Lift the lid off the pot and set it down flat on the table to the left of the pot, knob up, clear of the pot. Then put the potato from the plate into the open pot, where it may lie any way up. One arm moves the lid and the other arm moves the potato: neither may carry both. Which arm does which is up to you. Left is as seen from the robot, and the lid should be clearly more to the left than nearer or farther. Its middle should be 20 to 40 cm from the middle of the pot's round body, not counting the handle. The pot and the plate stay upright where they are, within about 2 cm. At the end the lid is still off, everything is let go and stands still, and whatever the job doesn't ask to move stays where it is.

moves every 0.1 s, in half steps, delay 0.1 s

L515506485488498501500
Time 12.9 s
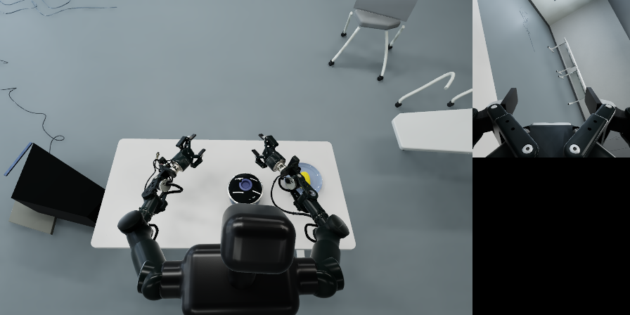C560 R517782428441513580530412537089e582766320 L457783433557504582460414532089e407756319

L531510469478498499500
L542510452470498497500
L546514448466498500500
L532506464480500499500
L530506467478498499500
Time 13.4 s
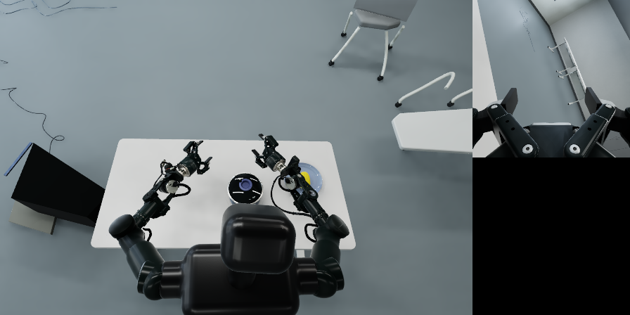C560 R517782428441513580530412537089e582766320 L467786424555523580459424550089e401755316

L538516456468496499500
L536504466480500499500
L535500468480500499500
L542510458470498499500
L537502470480500499500
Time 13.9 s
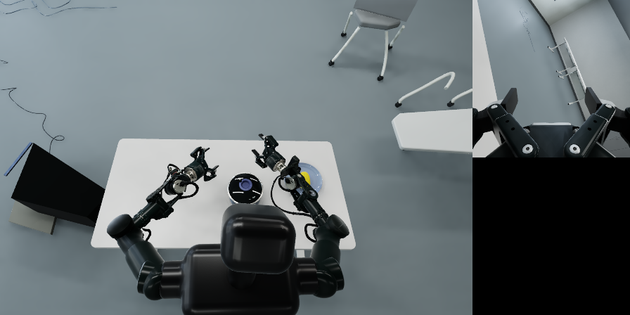C560 R517782428441513580530412537089e582766320 L475791414552544573457440567089e401754317

L539502468480498499500
L544510456470496499500
L540502466478500497500
L539502470478500497500
L546512458470498499500e516454539
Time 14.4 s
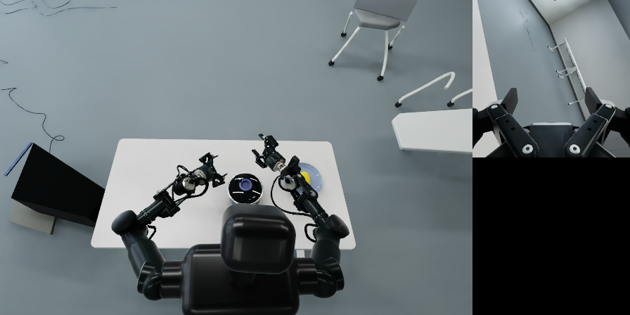C560 R517782428441513580530412537089e582766320 L483795405550559563454456577089e405751321

L541502468480500499500e508448536
L527502477482500503500
L538512462472496501500
L527504475482498503500e520438533
L523500481486500503500
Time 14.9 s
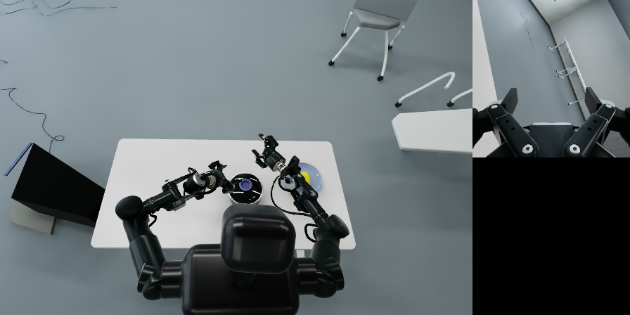C560 R517782428441513580530412537089e582766320 L494798394551571548453476585089e409739329

L525506477480498501500
L529508475480498501500e529462523
L519504485488498503500
L516502489492500502500
L515504487490500500500
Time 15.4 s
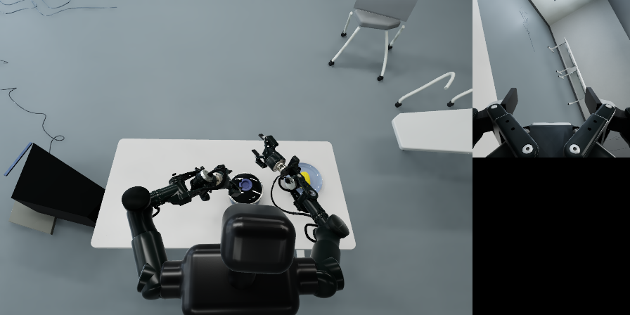C560 R517782428441513580530412537089e582766320 L499800389550578538451489586089e415731334

L514504489492500500500
L512502489494500500500e514472509
L510504490492500500500e516468509
L506500496494500502500
L510502494494498500500
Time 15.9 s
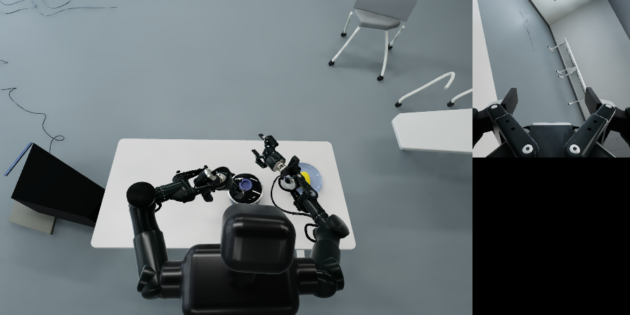C560 R517782428441513580530412537089e582766320 L502802386550581532451496587089e418727336

L508502492
L504500498e510476504
Le508476504
L498496502
hold
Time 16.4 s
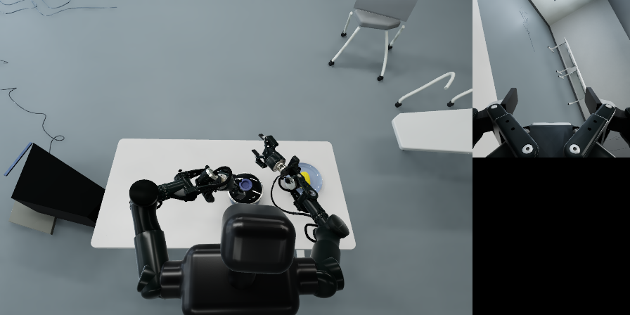C560 R517782428441513580530412537089e582766320 L503802385550581531450498586089e420724336

hold
hold
L512522507
L525544515
L531552513
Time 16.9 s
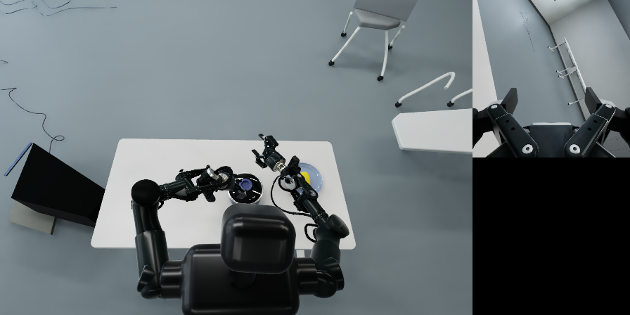C560 R517782428441513580530412537089e582766320 L505806387550581532450497586089e423725337

L531550513e555508509
L520536509498502500490e544494508
L510516508500502502490
L506504506502500502460
L504502502500500500460
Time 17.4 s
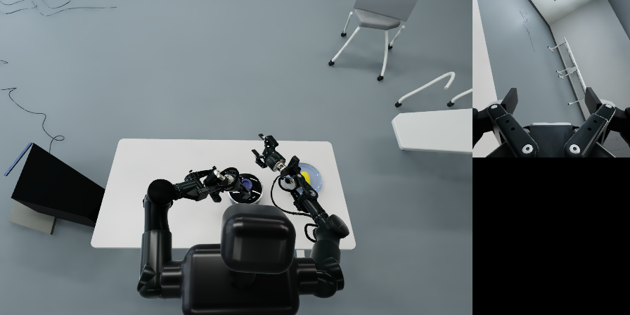C560 R517782428441513580530412537089e582766320 L510813388549581530450498587068e431728339

L500500502500500500460
L498500502500500500460
L500500502500500500460
L500500502500500500460
L498486502
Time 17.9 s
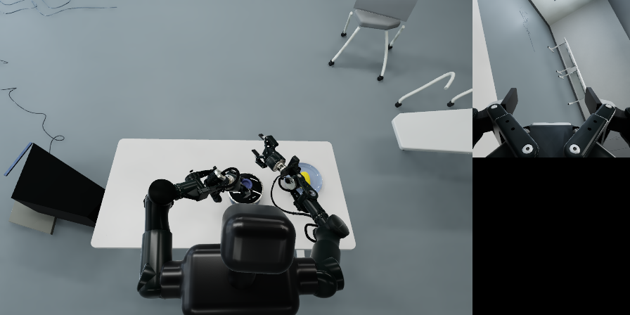C560 R517782428441513580530412537089e582766320 L510813388550581530450498587062e431727339

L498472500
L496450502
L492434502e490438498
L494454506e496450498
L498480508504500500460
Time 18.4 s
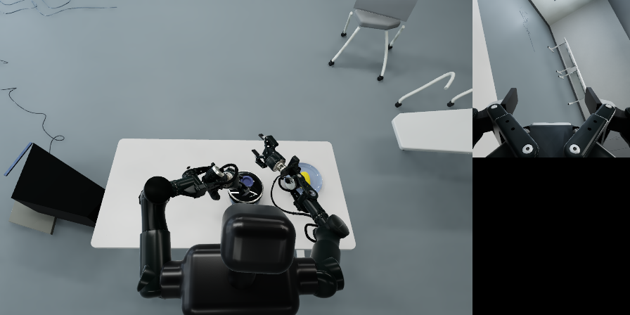C560 R517782428441513580530412537089e582766320 L508803389550581530450498587042e430721338

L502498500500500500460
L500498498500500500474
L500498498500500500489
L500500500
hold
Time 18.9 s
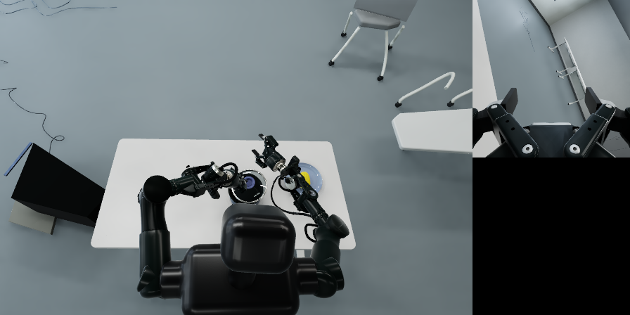C560 R517782428441513580530412537089e582766320 L508803389549581530450498587000e430719338

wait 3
L500500498500500500540
L500500498500500500540
L500500500500500500540
L500500500500500500540
L500500500500500500540
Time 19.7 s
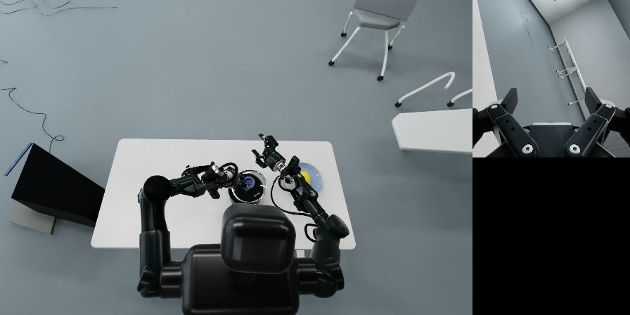C560 R517782428441513580530412537089e582766320 L508803388549581530450498587056e430719338

L500500500500500500532
L500500500500500500516
L500500500500500500506
hold
hold
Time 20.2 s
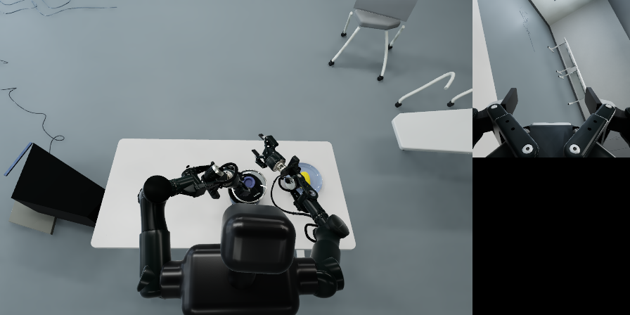C560 R517782428441513580530412537089e582766320 L508803388549581530450498587087e430720338

hold
L508514506504500496500
L516526509506500494500
L514534503504498496500
L512528503504498496500
L510522504
L506518504e514506501
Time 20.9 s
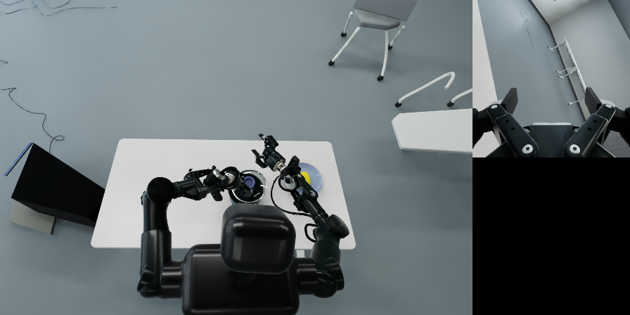C560 R517782428441513580530412537089e582766320 L512809391553578535449496586087e432724339

L508516502502500498500
L508514502
L504512500
L504512502
L506512502
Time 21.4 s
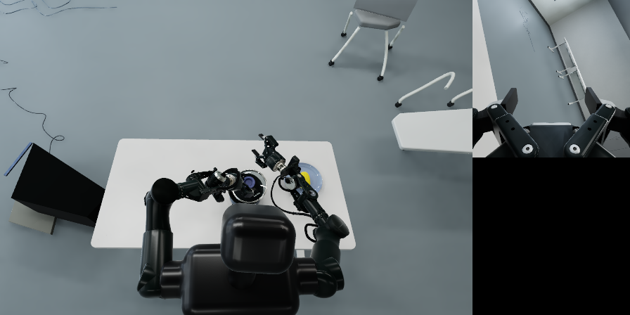C560 R517782428441513580530412537089e582766320 L513811392554577535449496586087e434726339

L504510500500500500460
L502504498500502500460
L500502498500502500460
L500502500500500500460
L500502500500500500460
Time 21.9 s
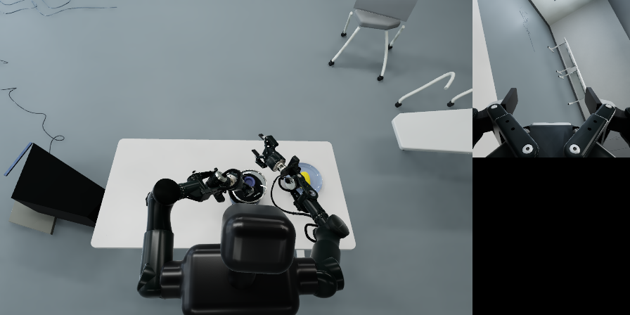C560 R517782428441513580530412537089e582767320 L514812392554577535449496586062e434726339

L500502500500500500460
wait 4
R516508495494508504500 L498488498
R533516488488516509500 L496472498
R547524482483520513500 L488452501500498502490
R555528479479524517500 L482440505500494502490
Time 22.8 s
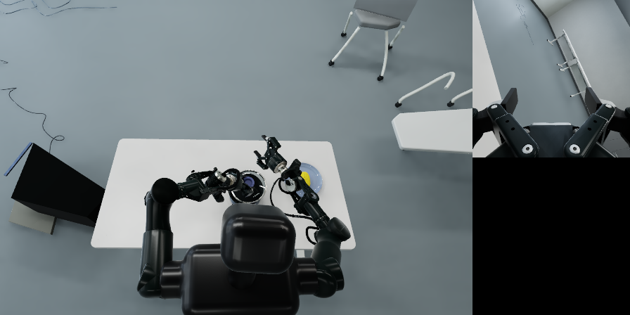C560 R523784426449516584539417540089e584769316 L512809390553578535449496586062e432724339

R555528479479524517500 L460452504498492500490
R553528479481524515500 L440468503498492502490
R533518486488514509500 L452482504500494502490
R533516486488514509500 L454488502500494502490
R547520486483522513500 L440494497498492502490e465472488
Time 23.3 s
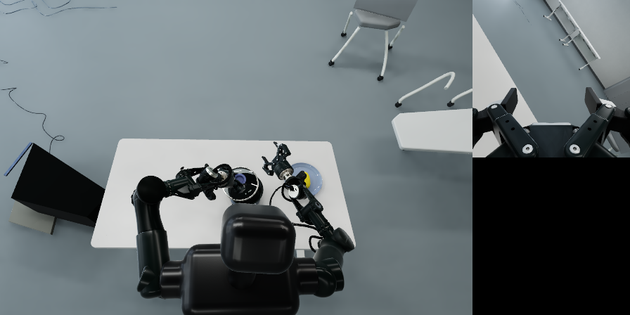C560 R534790422462524589556429543089e587773309 L501803390549579536444497583062e423717337

R535518488488516511500 L452494500498494502490e478472491
R533516486488516511500 L452492502500494502490
R543520482483520513500 L442492499498494502490
R531514487488514509500 L450496500498494502490
R533516488488516511500 L452492500500494502490
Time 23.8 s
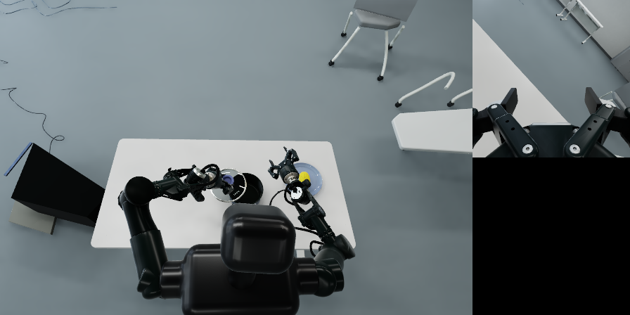C560 R543794418474533591569440541089e587775304 L487803390545582537439497579062e416713334

R547522486485522515500 L442494497498492502490
R533516488488516511500 L452494502500494502490
R531516487488516509500 L452498500500494502490e481480487
R543520484485520513500 L442502497498494502490e477480483
R531514487488514511500 L454500500
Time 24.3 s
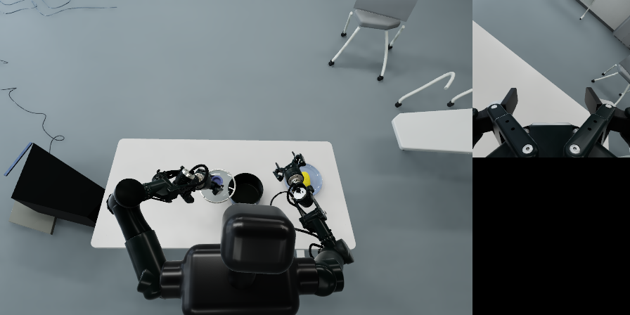C560 R553799415486543589581454535089e586777301 L472804388540584537435498576062e410710330

R533514486488516511500 L458506500498494500490
R543522484483522513500 L446518497496492502490
R531516489488516509500 L454516498498494502490
R530516489488514511500 L462522500500496500490
R543526484483520515500e575444519 L454536498498494502490
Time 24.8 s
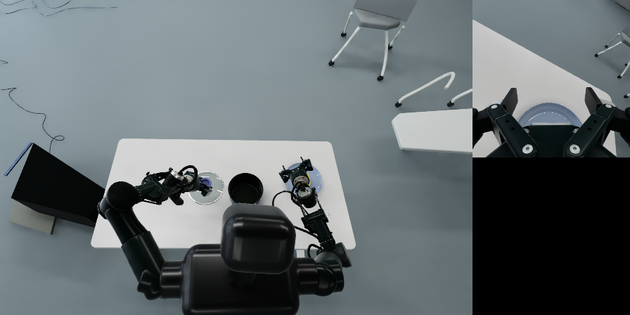C560 R559803411492552585590468528089e587777300 L462808388538584538432498573062e405711328

R550516490488518503500e557452515 L462532498498494502490
R550514492488518503500 L474536499
R545526488484520511500 L472550499
R538518492490514506500 L476542497
R534522490488516507500e514482509 L490546498
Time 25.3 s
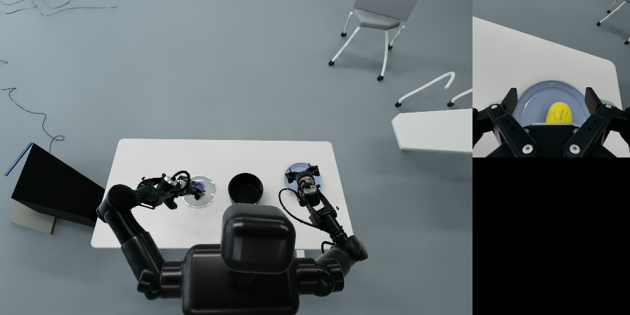C560 R570809409501562579596477516089e596769303 L453819387536585538430498571062e403717328

R537532486482520511500e515478513 L494554502
R534520494490514504500 L492548494
R526522495490514506500 L498538498
R522530493488516511500 L502534502
R522526495488514509500e505486514 L502534500
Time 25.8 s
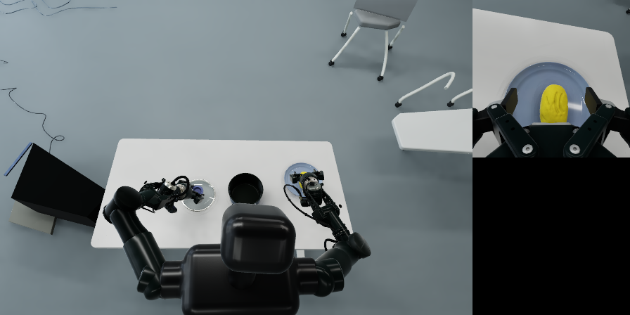C560 R577816406506571570599488504089e598767305 L452830387536585538430497571062e405724329

R514520495492510506500e509480514 L502524500
R516512501496508502500 L502516500
R508514500494508502500 L502510500
R504516500494508502500 L502506502
R502514502496506504500e507480516 L502506502
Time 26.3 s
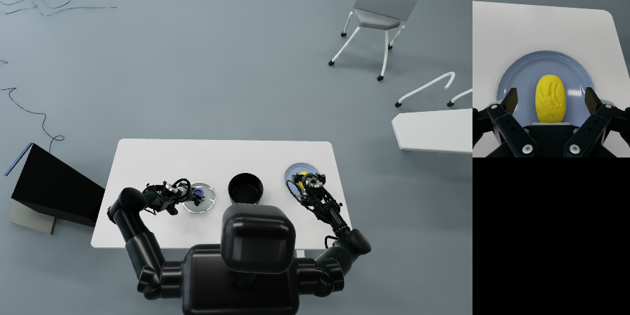C560 R579821405508576565600492497089e598765307 L452835387536585538430498571062e406728330

R502514500496506504500e513474517 L502506502
R514508501496506500500 L502506502
R508506502496504502500 L502504502
R502504500
Re502492506
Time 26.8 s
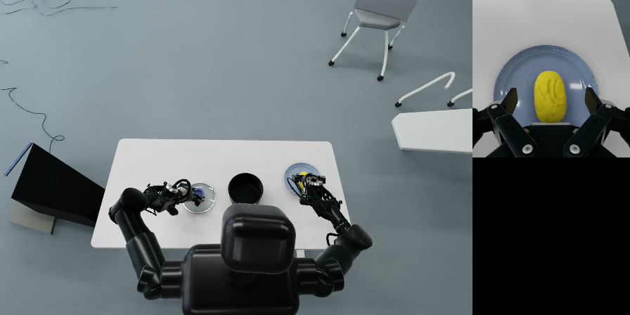C560 R580823405509578562600495493089e599762310 L452836387536585538430497571062e407729330

Re504492506
R504498502
hold
hold
hold
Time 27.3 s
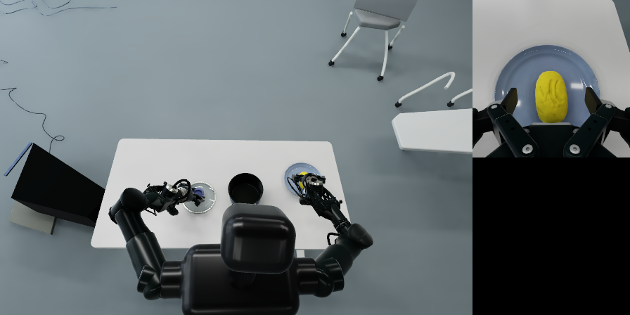C560 R580823405508578562600495493089e598761311 L452836387536585538430497571062e407729330

hold
R502516500494502500500 L502500500498500500527
R502532502486502503500 L502502500498500500527
R496544504482500505500 L502488500500500500522
R498548508480500505500e476476545 L500474502502500500506
R500542506488500503500e484476537 L486452495
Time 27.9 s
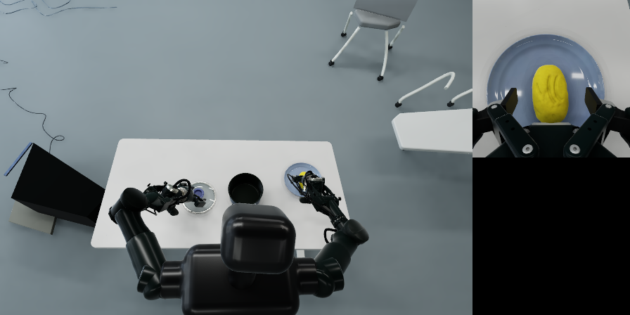C560 R580833405506586551600497492089e595761315 L452835386536585537430498572087e405726329

R505522512 L473436487
R498524506 L465434486
R498520502500500500485 L457438490
R498512502500500500485 L449444490
R496510502500498500491e500486510 L445444491
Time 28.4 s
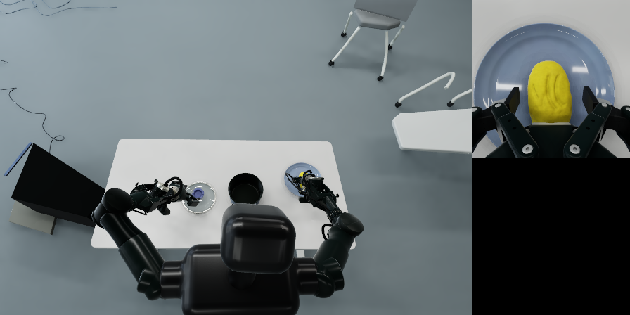C560 R581838407507586550600496492075e592758319 L444820382536585538431498572087e398716324

R496506502e503482512 L466464496
R504496504500500498460 L488486503
R502496502500500500460
R500500500500500500460
R500500500500500500460
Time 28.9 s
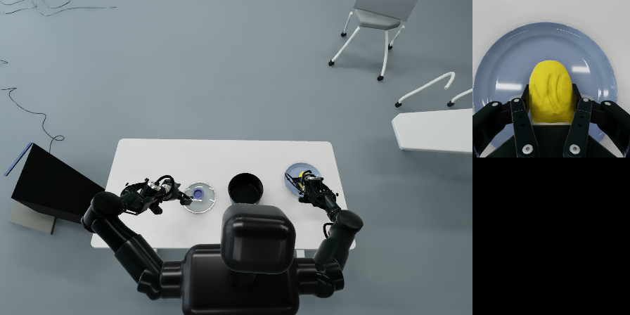C560 R581838407507586550600496492054e593757320 L439816382536585538430497572087e395712320

R498500500500500500460
R498500500500500500460
R498478500504500500490
R498458500506500500490
R502468502
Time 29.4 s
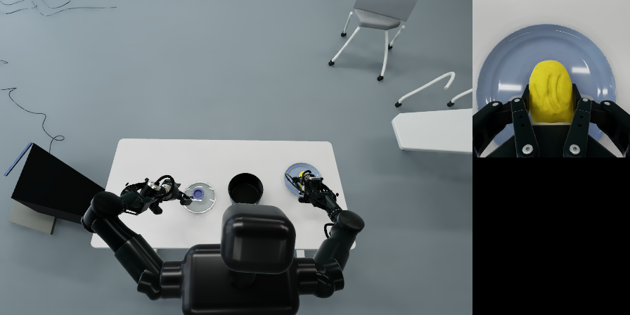C560 R581834407507585552600496492054e594756320 L440816382536585538430497572087e395712320

R500474500506498498490
R494470500510498498490
R494470502510500500490e522478495
R498478500508500500490e518474499
R502476504508500498490
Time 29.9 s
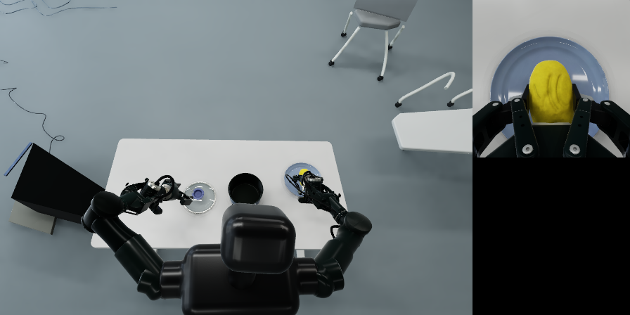C560 R580828407508581558600495493054e599753318 L440816382536585538430497572087e395712320

R500480504
R496484502504500500490
R498482502506500498490
R498482502506500500490
R500488502e508482502
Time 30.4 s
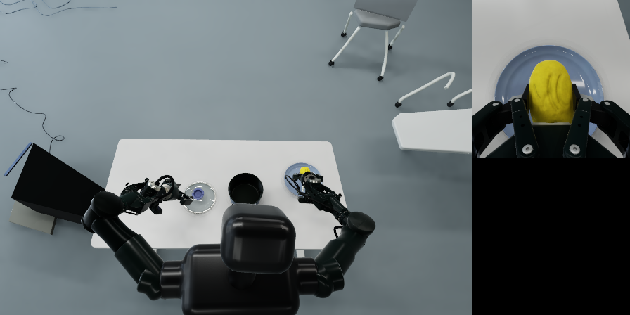C560 R579824407509579561600495493054e600751317 L439816382536585538430497572087e395712320

R500494502e504484504
R500494504
R498496502
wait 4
R480486495500490498490
R457474490498480498490
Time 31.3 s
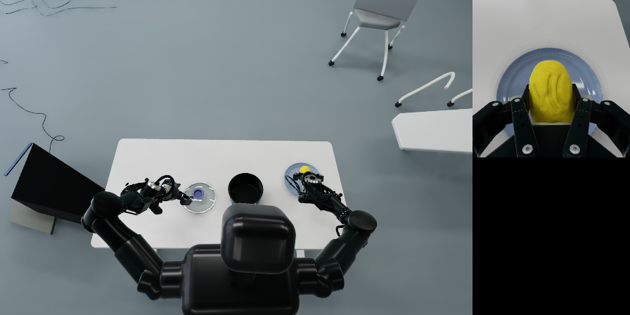C560 R577823407507579561600495495054e601748317 L439816382536585538430497572087e395712320

R445466489496476500490
R441462487496474500490
R443466487496476500490
R441472489496476500490e499460516
R435474487496474500490e495456522
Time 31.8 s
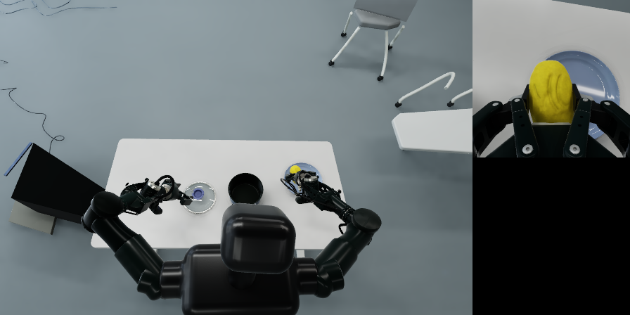C560 R563815402493582558598496517054e602743319 L439816382536585538430497572087e395712320

R440468493500476498490
R438478491498476498490
R431486487496474500490
R431486487496476500490e481468525
R431490487496476500490e477464529
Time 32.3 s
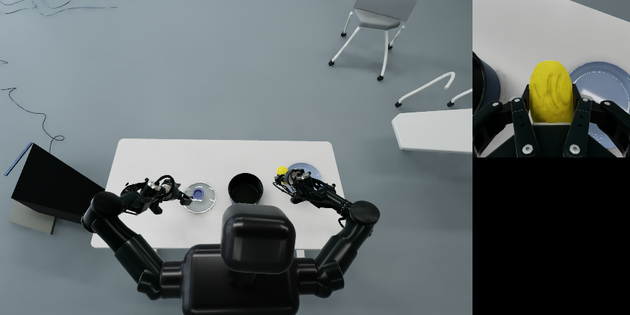C560 R547811398482583552592496538054e600737323 L439816382536585538430497572087e395712320

R428488491498472498490
R434492491498474498490
R433496489496476500490
R431498487496476500490e463474528
R433500489496476500490e459468530
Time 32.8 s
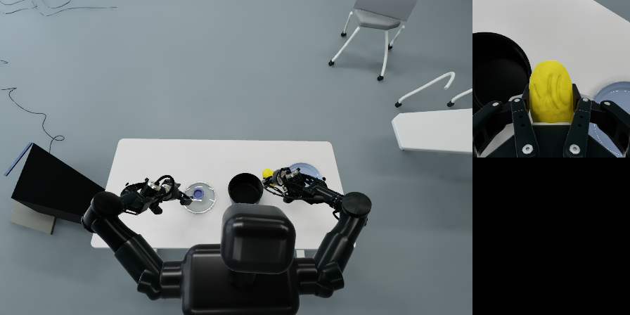C560 R529810394470585544581498558054e593732330 L439816382536585538430497572087e395712320

R434494493498474498490
R430496493498474498490
R431500487496476498490
R433506487496478500490e447480524
R431512487496476500490e441478523
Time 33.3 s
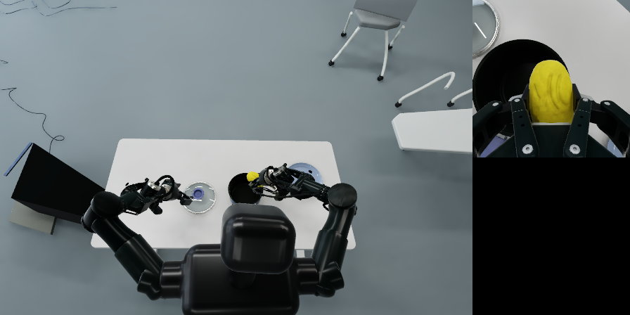C560 R513810391462586533566501575054e582729335 L439816382536585538430497572087e395712320

R438510491498476498490
R453534490500488498490
R469558489
R479570485
R493570488e474530503
